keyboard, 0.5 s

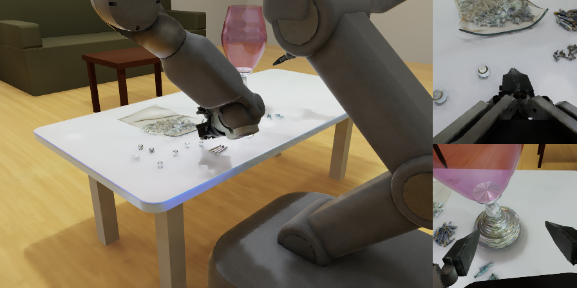R 230 263 1374, -71 57 42, 50 -2 87, 88. L -46 426 1030, -36 54 76, 90 0 43, 0. Camera 452, 0 40 92, 100 0 0

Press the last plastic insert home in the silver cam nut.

L> d1 f5
